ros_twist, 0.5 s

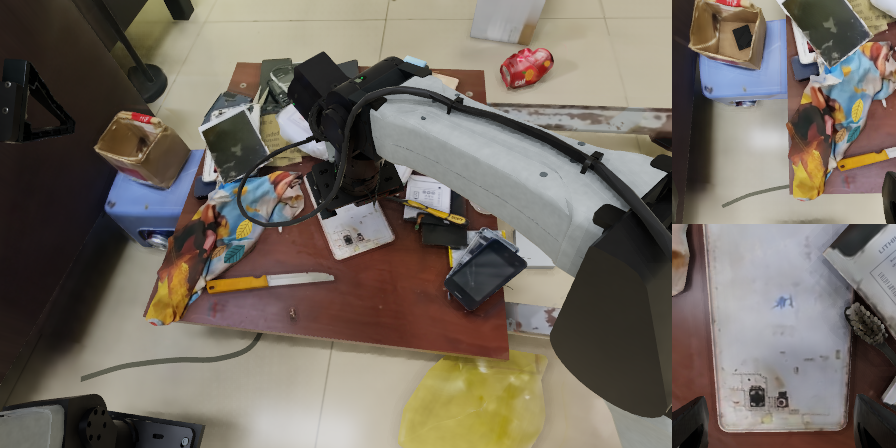R 365 41 80, 22 11 -97, 46 -89 1, 71. L 280 358 308, 46 1 -89, 1 -100 0, 98. Camera 57 -4 561, 47 12 -87, 13 -99 -6

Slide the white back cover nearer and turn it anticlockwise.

right_twist: {linear: {x: -0.011, y: -0.005, z: -0.055}, angular: {x: -0.11, y: 0.24, z: 0.00}}
right_gripper: {position: 0.072}
left_twist: {linear: {x: 0.000, y: 0.000, z: 0.000}, angular: {x: 0.00, y: 0.00, z: 0.00}}
left_gripper: {position: 0.098}
